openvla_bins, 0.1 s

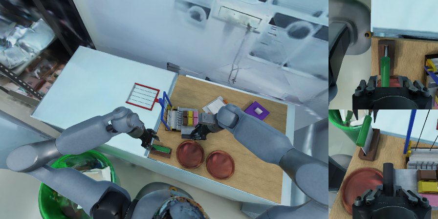R 146 146 966, -39 41 83, 6 -88 46, 24. L -37 184 932, 42 49 76, 26 -87 42, 48. Camera 1068, 0 -42 -91

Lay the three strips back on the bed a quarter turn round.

127 128 128 128 128 128 0 128 128 128 128 128 129 121
